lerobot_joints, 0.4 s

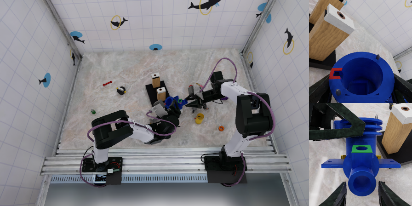R joints 6 99 59 -43 -59 -82, 294 -136 111, 0 86 -51, 100 1 1, 36. L joints -70 110 46 43 -57 -64, 282 -44 118, 97 -18 -19, 1 -71 71, 64. Camera -174 2 945, 49 4 -87, 0 -100 -4
{"right_j1.pos": 6.1, "right_j2.pos": 98.9, "right_j3.pos": 58.8, "right_j4.pos": -42.6, "right_j5.pos": -59.2, "right_j6.pos": -81.8, "right_grip.pos": 39, "left_j1.pos": -70.1, "left_j2.pos": 109.7, "left_j3.pos": 45.9, "left_j4.pos": 42.9, "left_j5.pos": -57.0, "left_j6.pos": -64.1, "left_grip.pos": 69}

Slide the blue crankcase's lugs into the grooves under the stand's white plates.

{"right_j1.pos": 5.5, "right_j2.pos": 99.1, "right_j3.pos": 60.3, "right_j4.pos": -46.3, "right_j5.pos": -60.2, "right_j6.pos": -83.2, "right_grip.pos": 38, "left_j1.pos": -70.1, "left_j2.pos": 109.7, "left_j3.pos": 45.9, "left_j4.pos": 42.9, "left_j5.pos": -57.0, "left_j6.pos": -64.1, "left_grip.pos": 24}
